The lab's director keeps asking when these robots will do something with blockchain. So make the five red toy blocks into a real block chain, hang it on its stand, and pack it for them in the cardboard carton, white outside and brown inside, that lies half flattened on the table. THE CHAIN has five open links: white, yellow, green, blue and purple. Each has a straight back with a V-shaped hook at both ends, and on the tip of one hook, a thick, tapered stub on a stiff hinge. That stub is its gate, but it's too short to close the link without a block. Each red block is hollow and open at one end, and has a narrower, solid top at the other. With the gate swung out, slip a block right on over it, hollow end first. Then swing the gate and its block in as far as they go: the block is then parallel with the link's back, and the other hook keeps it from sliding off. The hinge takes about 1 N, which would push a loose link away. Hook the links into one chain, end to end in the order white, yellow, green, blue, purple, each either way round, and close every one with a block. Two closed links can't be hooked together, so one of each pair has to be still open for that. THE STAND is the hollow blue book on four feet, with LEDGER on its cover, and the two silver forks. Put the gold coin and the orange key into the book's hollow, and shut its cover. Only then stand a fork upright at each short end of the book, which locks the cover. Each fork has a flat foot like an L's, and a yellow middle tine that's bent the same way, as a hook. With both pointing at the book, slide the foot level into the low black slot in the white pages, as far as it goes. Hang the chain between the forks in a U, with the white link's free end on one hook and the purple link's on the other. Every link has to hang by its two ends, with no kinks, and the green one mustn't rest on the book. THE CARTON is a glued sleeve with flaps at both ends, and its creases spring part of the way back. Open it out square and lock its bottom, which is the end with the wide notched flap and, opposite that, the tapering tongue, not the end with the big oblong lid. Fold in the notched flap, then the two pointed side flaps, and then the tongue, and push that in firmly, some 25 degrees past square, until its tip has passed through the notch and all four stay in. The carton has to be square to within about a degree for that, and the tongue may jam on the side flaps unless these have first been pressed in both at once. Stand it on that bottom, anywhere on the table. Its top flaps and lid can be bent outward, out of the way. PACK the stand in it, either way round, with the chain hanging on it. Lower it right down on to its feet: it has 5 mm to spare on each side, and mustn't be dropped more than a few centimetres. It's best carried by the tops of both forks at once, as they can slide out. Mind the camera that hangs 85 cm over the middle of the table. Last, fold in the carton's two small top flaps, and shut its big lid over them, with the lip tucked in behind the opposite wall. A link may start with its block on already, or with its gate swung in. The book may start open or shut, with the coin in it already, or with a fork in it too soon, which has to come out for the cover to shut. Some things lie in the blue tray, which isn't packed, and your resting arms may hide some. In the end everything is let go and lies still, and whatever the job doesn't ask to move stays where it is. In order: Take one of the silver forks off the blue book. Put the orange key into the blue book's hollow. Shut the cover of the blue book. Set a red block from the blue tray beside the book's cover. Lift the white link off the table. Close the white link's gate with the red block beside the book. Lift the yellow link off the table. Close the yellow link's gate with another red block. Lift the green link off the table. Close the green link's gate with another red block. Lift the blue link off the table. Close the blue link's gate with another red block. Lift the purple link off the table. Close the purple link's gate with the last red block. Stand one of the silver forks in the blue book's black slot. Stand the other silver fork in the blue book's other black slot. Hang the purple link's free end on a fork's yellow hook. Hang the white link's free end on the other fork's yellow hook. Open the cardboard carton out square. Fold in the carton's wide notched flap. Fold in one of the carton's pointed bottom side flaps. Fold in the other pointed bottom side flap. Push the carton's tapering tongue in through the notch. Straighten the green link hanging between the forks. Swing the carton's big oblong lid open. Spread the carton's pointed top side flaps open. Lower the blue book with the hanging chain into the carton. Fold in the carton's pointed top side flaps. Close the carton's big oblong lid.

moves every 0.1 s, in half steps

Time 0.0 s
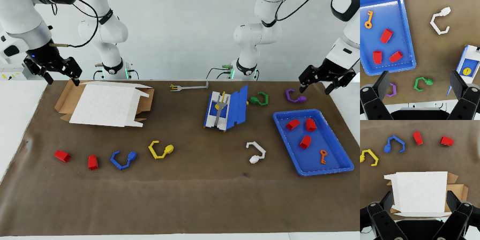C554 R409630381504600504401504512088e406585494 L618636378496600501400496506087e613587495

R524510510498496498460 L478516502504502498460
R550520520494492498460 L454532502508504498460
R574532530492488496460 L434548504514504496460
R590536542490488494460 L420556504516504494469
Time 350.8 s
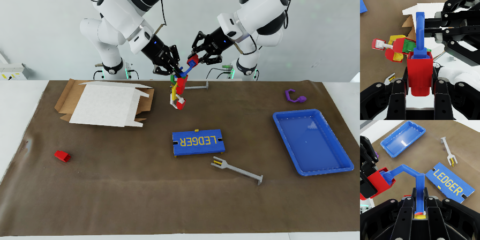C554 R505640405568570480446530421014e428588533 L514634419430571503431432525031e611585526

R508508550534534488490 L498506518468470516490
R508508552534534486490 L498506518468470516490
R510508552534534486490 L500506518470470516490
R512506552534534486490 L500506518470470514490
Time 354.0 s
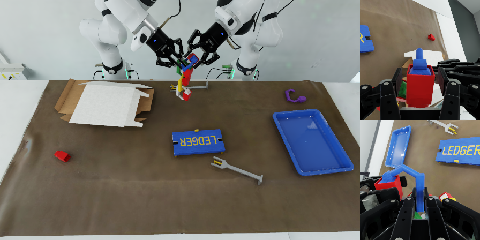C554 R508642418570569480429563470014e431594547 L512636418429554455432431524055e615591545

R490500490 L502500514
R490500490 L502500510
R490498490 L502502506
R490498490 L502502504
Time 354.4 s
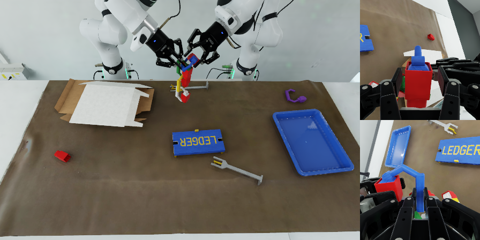C554 R508642418570569480429563470014e431594547 L512636419429554455432431525055e616591546

R490498490 L502502504
R490498490 L512496510
R490498490 L522488518
R492498490 L544478528
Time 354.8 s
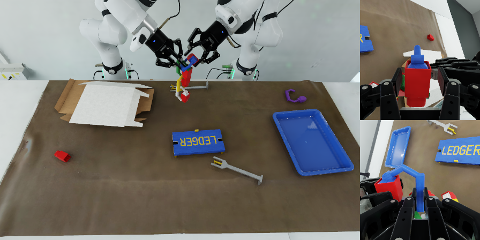C554 R508642418570568479429564470014e431594547 L512635420429553454432431526055e616592548

R494498492 L564470540
R496498494 L588478544506500494472
R498498496 L604490546508500490472
R498498496 L598500540510498490474
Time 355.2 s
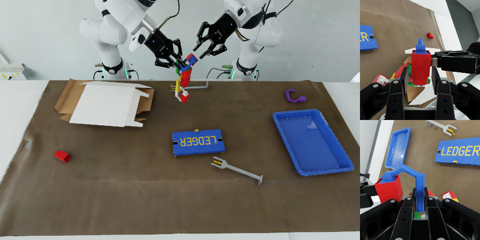C554 R507642418570568479429564471014e430594547 L521630425428554455432432527032e620597557

L598520534512496486490
L600536528514496482500
L600546522514496480500
L604550520514494480500
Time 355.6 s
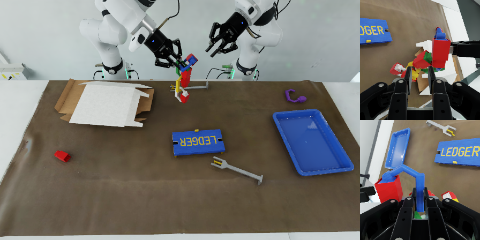C554 R507642417570568478429564471014e430594547 L534634428432560457427436526027e622603565

L604554520514494480500
L604556522516494478500
L580542518514494484500
R502500500498494500490 L582540518512494484500
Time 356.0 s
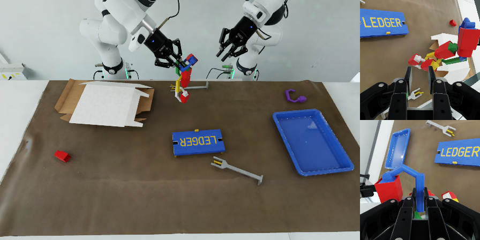C554 R507642417570568478429564471014e430594547 L545640430438567460422441523027e621606569

R504500502496488500490 L586542518512494482500
R504498502494482498490 L598550520514494480500
R506498502496482498490 L580538518512494484500
R508498504496476496490 L584540518512494484500
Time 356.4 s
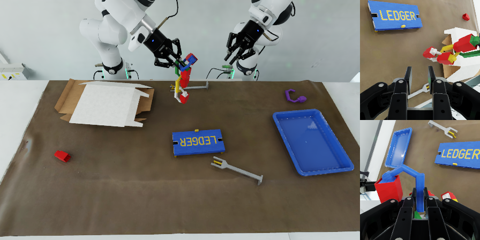C554 R507641417570568479430562465014e430594547 L555646432443573463418446520027e620608572

R512498504496470496490 L588542520510496480500
R516498502496464494490 L600550522512496478500
R516498498498470494490 L582538518510496484500
R520496496498468494490 L586538520508496484500
